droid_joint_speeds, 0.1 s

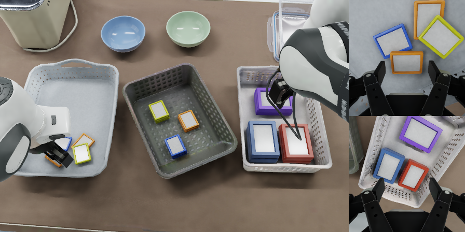R joints 0 -11 18 -129 5 118 -12, 453 -238 170, 0 -1 -100, 47 -88 0, 77. L joints -12 -28 -6 -169 -2 146 18, 331 339 26, 8 2 -100, -51 -86 -5, 70. Camera 11 -2 858, 48 4 -88, 8 -100 -1

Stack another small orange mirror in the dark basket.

[0.00, 0.00, 0.00, 0.00, 0.00, 0.00, 0.00, 0.12, 0.00, 0.01, 0.00, 0.00, 0.00, 0.02, 0.00, 0.19]
